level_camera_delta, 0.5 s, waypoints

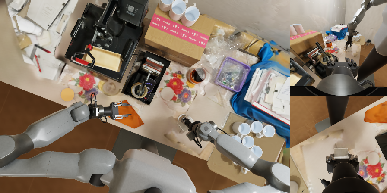R 263 1291 -119, -15 99 2, -62 -11 78, 77. L -85 1076 -16, 81 59 5, 6 0 -100, 50. Camera 1331, 0 100 5, 100 0 0

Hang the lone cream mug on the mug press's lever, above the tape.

R500402500500502500459 L500500499500500500501
